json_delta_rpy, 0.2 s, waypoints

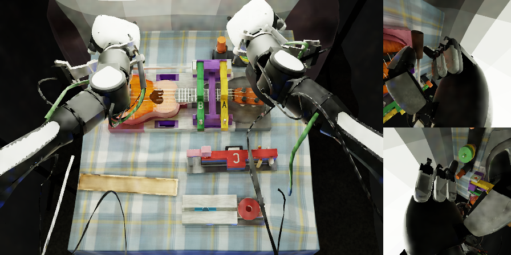R 591 -134 114, 0 1 -100, -96 -27 0, 65, tips 39 120 72, 43 32 86, 26 79 3, 39 82 -12, 57 74 -22. L 581 178 73, 1 -4 -100, 100 6 0, 17, tips 24 -94 79, 24 -54 83, 19 -76 14, 35 -76 4, 52 -75 -7. Camera 151 -9 869, 34 3 -94, 1 -100 -3

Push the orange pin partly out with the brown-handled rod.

{"right": {"position": {"x": 0.1, "y": -3.0, "z": 0.1}, "rotation": {"roll": 0.0, "pitch": -0.1, "yaw": -0.3}, "grip": 0.76, "thumb": {"thumb_x": 0.2, "thumb_y": -1.6, "thumb_z": 0.0}, "index": {"index_x": 0.1, "index_y": 0.8, "index_z": -0.1}}, "left": {"position": {"x": -0.4, "y": -12.5, "z": 0.1}, "rotation": {"roll": -0.3, "pitch": 0.1, "yaw": -0.6}, "grip": 0.00}}
